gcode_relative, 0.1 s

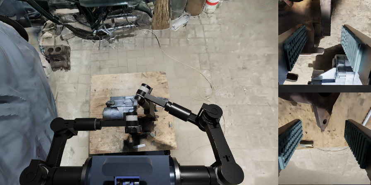R 387 -154 96, -2 -35 -94, 100 -6 0, 52. L 280 10 135, 21 2 -98, -7 100 0, 44. Camera 68 -48 1346, 37 1 -93, -1 -100 -2

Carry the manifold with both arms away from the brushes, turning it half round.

T1 G91 G1 X-0.8 Y-0.8 Z-4.1 A0.0 B0.0 C0.0 S54.6
T2 G91 G1 X0.9 Y0.6 Z-3.7 A0.0 B0.0 C0.0 S44.2
